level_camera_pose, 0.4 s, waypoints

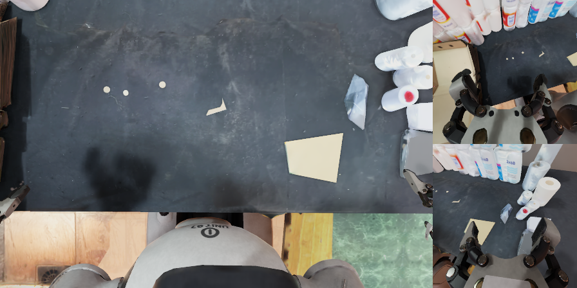R 455 637 -37, -30 34 89, 95 2 31, 119. L -342 487 -48, 22 58 78, 96 2 -29, 120. Camera 860, 2 100 -1, 100 -2 0
R614659241470534589595502531119 L415622238522558578596502471120

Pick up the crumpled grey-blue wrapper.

R606674256486572568599506514097
